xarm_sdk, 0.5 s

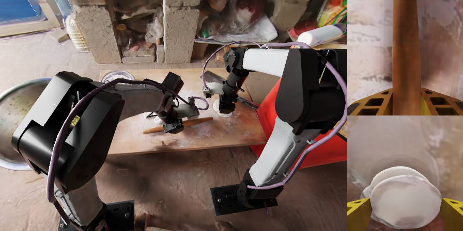R 357 -258 27, 0 -1 -100, 96 -27 0, 68. L 278 -51 21, 1 -41 -91, -99 -13 5, 23. Camera 3 40 587, 49 -12 -86, -14 -99 6
right.set_servo_cartesian([357.1, -257.8, 27.2, -180.0, 0.6, 74.3])
right.set_gripper_position(613)
left.set_servo_cartesian([277.5, -50.6, 20.7, 177.0, -23.8, -81.5])
left.set_gripper_position(209)

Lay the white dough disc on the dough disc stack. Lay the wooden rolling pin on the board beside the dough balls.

right.set_servo_cartesian([357.0, -257.7, 27.5, -180.0, 0.6, 74.3])
right.set_gripper_position(606)
left.set_servo_cartesian([285.8, -54.8, 13.2, 179.3, -23.9, -81.9])
left.set_gripper_position(150)
